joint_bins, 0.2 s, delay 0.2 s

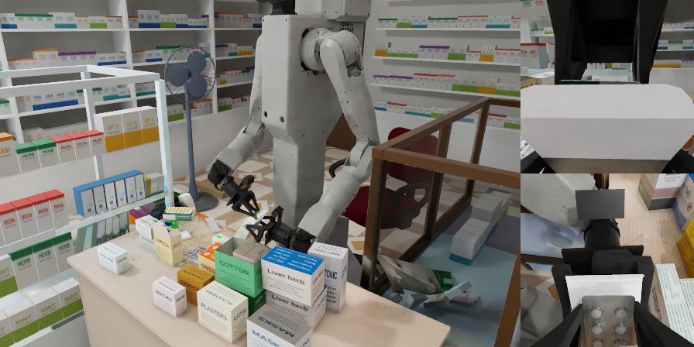R joints -6 -11 41 88 20 -4 73, 336 166 158, -33 77 -55, 92 40 0, 40. L joints -20 10 5 -74 25 -38 80, 336 164 110, 44 -88 17, -90 -44 0, 69. Torso joints -144. Base. Head 0 66. Camera 1055 1336 813, -51 -79 -34, -84 54 0

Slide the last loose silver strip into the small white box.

128 128 128 128 128 128 127 100 128 128 128 128 128 128 128 187 128 128 128 128 128 128
